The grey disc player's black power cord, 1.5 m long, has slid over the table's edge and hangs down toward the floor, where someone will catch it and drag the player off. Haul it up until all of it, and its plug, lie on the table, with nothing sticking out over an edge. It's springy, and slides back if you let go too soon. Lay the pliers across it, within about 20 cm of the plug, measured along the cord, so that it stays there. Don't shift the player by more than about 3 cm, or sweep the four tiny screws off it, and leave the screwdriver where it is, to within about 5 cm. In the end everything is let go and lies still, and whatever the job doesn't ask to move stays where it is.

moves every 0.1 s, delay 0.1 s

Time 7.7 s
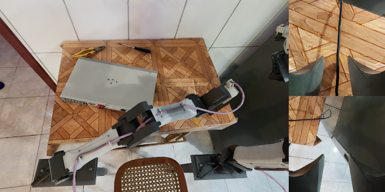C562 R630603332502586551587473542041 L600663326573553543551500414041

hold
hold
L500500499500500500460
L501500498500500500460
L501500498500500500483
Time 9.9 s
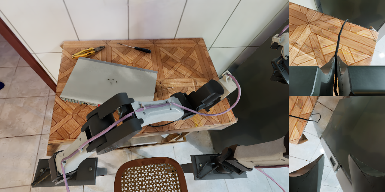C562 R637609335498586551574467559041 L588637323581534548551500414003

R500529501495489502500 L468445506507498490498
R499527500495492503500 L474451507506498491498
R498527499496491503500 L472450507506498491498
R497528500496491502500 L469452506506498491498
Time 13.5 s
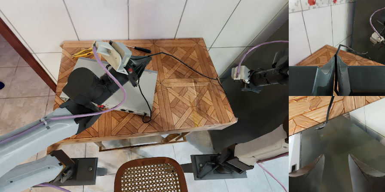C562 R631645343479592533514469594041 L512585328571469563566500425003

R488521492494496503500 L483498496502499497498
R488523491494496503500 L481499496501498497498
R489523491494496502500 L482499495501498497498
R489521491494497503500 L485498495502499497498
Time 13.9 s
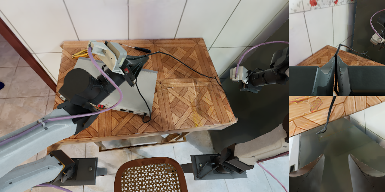C562 R631646344478592533511469594041 L509585328571468563567500425003

R491519491494497503500 L487498496502499497498
R492519490495498503500 L489499496
R492517490495498502500 L490500496
R491517490495499503500 L490500496
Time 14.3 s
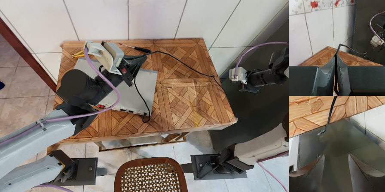C562 R630648344478592531510470595041 L508584328571467563566500425003

R493513492496499502500 L490500496
R495509495497499502500 L492498497
R497505497 L495498498
R498502499 L498499499
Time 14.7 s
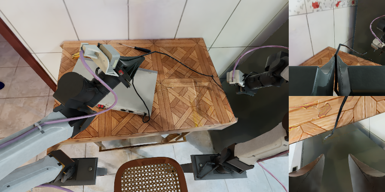C562 R629651342476593528510474596041 L506584327569465563567500426003

hold
hold
hold
hold
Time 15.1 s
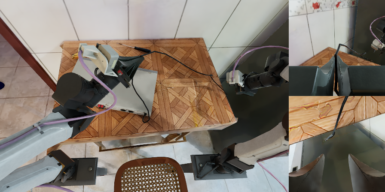C562 R628651342476593528509474596041 L506584327569465563567499426003

hold
hold
hold
hold
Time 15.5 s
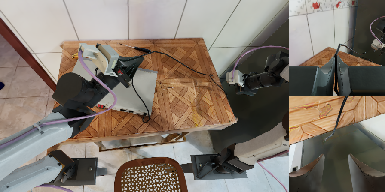C562 R628651342476593528509474596041 L506584327569465563567499426003

hold
hold
hold
hold
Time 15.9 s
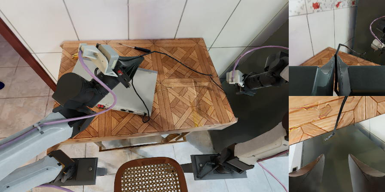C562 R628651342475593528509474596041 L506584327569465563567499426003

hold
hold
hold
hold
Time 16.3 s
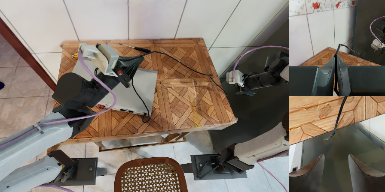C562 R628651342475593528509474596041 L506584327569465563567499426003

hold
hold
hold
hold
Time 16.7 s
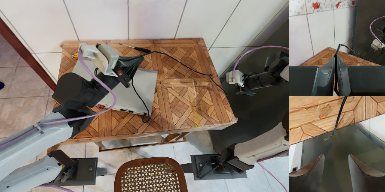C562 R628651342475593528509474596041 L506584327569465563567499426003

hold
hold
hold
hold
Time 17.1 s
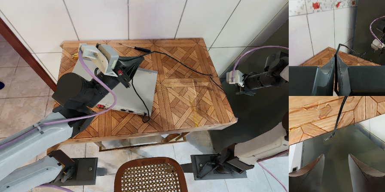C562 R628651342475593528509474596041 L506584327569465563567499426003

hold
hold
hold
hold
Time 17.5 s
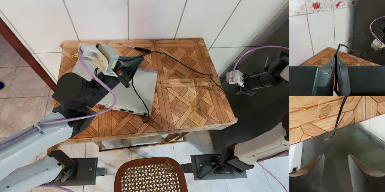C562 R628651342475593528509474596041 L506584327569465563567499426003

hold
hold
hold
hold
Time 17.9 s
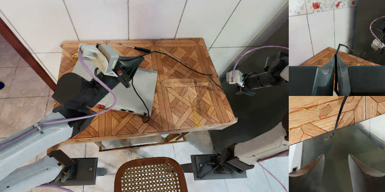C562 R628651342475593528509474596041 L506584327569465563567499426003

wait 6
R497512503496502504500
R493522506493503509500
R494519507494504508500
R498508511498504506500
R500500515501505504500
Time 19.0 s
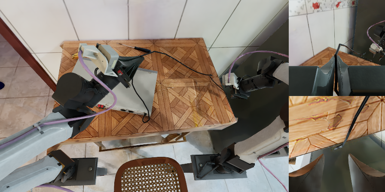C562 R625660340467593518512485598041 L506584327569465563567499426003

R500502516500505505500
R499506514499505506500
R500501513500504504500
R500499512500504503500
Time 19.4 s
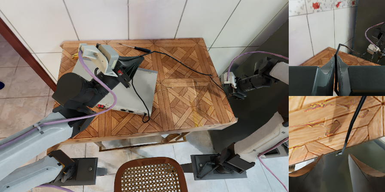C562 R624664342463591516515489598041 L506584327569465563567499426003

R501498513501504503500
R501500514501503503500
R502498512501503502500
R502497512501503502500
